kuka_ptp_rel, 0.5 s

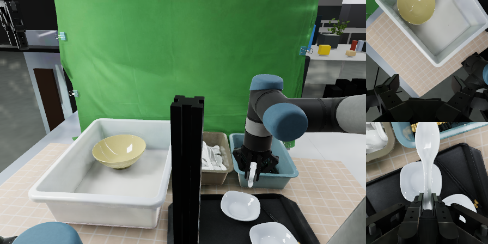R joints -172 -103 129 -116 -90 23, 338 -119 165, 2 0 -100, -25 -97 0, 14. L joints -167 -102 72 -60 -91 53, 319 509 534, 0 -2 -100, -65 -76 1, 85. Camera -266 16 630, 89 11 -44, 12 -99 0

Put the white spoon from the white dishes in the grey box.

R: PTP_REL {A1 1.38, A2 4.24, A3 -7.54, A4 2.52, A5 -0.09, A6 -3.34}
R: GRIP(0.2)
